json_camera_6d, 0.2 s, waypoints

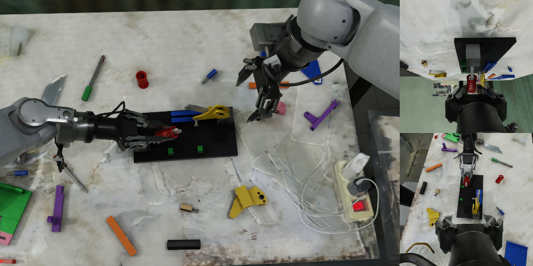R 91 -64 886, -36 41 84, -19 -91 37, 88. L -71 0 967, 91 7 41, -8 -93 35, 26. Camera 996, 0 -35 -94
{"right": {"position": [0.091, -0.064, 0.886], "rotation": [-0.915, 0.026, -0.403, -0.188, -0.911, 0.367], "gripper": 0.088}, "left": {"position": [-0.071, 0.000, 0.967], "rotation": [-0.404, 0.349, 0.846, -0.083, -0.935, 0.346], "gripper": 0.026}}

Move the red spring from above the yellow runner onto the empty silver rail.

{"right": {"position": [0.091, -0.064, 0.886], "rotation": [-0.915, 0.025, -0.404, -0.187, -0.911, 0.367], "gripper": 0.087}, "left": {"position": [-0.087, 0.005, 0.977], "rotation": [-0.404, 0.350, 0.845, -0.084, -0.934, 0.347], "gripper": 0.000}}
